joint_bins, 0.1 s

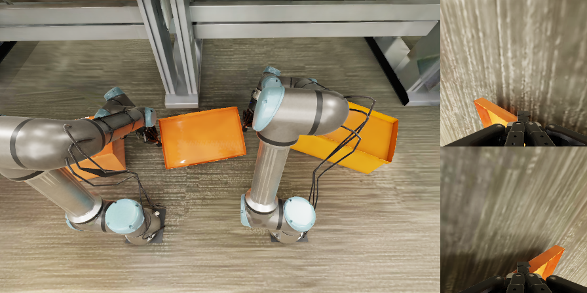R joints 82 -68 101 -91 -72 -120, 463 -158 79, -46 38 -80, -87 -37 33, 0. L joints 84 -81 123 -115 -119 85, 380 275 78, -30 -46 -83, 94 -2 -33, 0. Camera -185 -36 998, 51 1 -86, -1 -100 -1

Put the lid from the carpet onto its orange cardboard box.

127 126 130 124 130 127 0 127 127 128 124 130 128 0
